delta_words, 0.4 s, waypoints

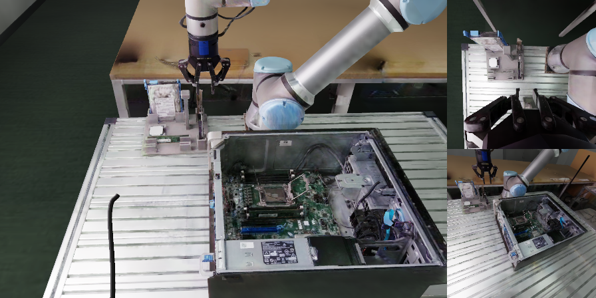R -48 527 855, 1 100 6, 100 -1 8, 36. Camera 764, 0 66 75, 100 0 0

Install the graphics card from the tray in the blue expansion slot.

R left 26 down 76 away 79 ccw 1 close 1
